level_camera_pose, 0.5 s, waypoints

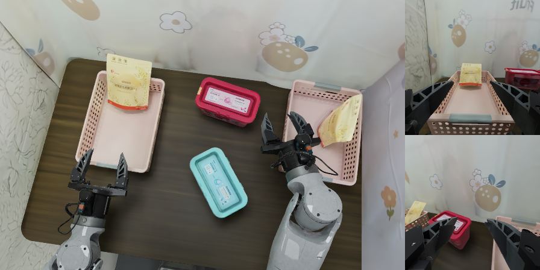R 200 768 257, -19 26 95, 98 11 17, 63. L -257 813 166, 15 5 99, 99 0 -15, 78. Camera 954, 0 96 26, 100 0 0
R550692314481526595598511517063 L436703291515505599599500485078

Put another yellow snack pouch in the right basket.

R504697335443530577582518554063
